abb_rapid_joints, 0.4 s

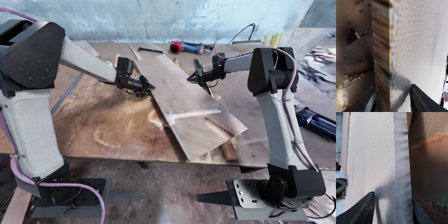R joints 3 152 119 -25 -57 18, 568 -133 45, 23 85 -47, 18 -51 -84, 36. L joints -14 124 72 4 30 -57, 479 101 49, 44 -63 -64, 31 -56 77, 33. Camera -14 0 464, 62 1 -78, 1 -100 0
T_ROB_R: MoveAbsJ [3.4,152.2,118.9,-25.2,-56.8,18.2], vmax, fine, tool0;
T_ROB_R: g_MoveTo 35.6;
T_ROB_L: MoveAbsJ [-14.5,124.3,72.4,4.5,29.7,-57.2], vmax, fine, tool0;
T_ROB_L: g_MoveTo 33.1;

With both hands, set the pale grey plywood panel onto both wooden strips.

T_ROB_R: MoveAbsJ [3.8,147.3,117.1,-23.0,-59.8,18.1], vmax, fine, tool0;
T_ROB_R: g_MoveTo 32.2;
T_ROB_L: MoveAbsJ [-15.3,120.3,73.8,5.1,30.2,-56.9], vmax, fine, tool0;
T_ROB_L: g_MoveTo 30.1;
